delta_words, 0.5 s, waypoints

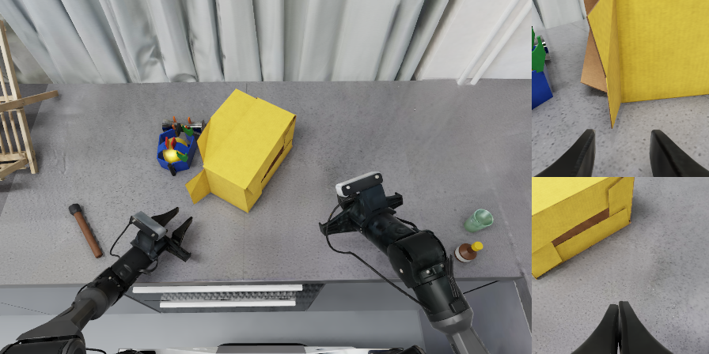R 150 651 296, -29 65 70, 92 0 38, 0. L -208 807 320, 52 30 80, 82 10 -56, 35. Camera 864, 0 88 47, 100 0 0

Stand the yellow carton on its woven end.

R left 1 down 3 away 1 tipnear 1 tipright 1 L right 7 up 8 away 13 tipnear 1 cw 5 tipright 9 open 1
